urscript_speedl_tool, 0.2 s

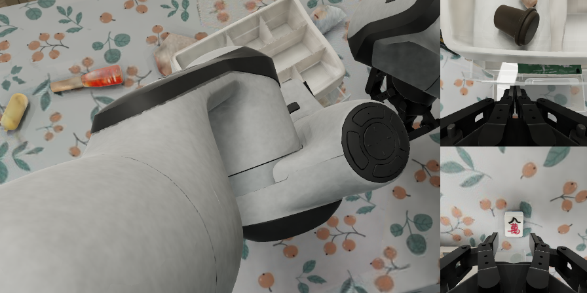R 267 802 400, -18 98 -11, 53 0 -85, 44. L 70 724 292, -19 93 31, 85 0 53, 1. Camera 876, 0 91 41, 100 0 0

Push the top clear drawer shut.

speedl(in_tool([-0.002, 0.002, 0.000, 0.00, 0.00, 0.00]), a=5) # right
rq_move(123) # right
speedl(in_tool([0.042, -0.001, 0.026, -0.01, 0.02, 0.00]), a=5) # left
rq_move(255) # left
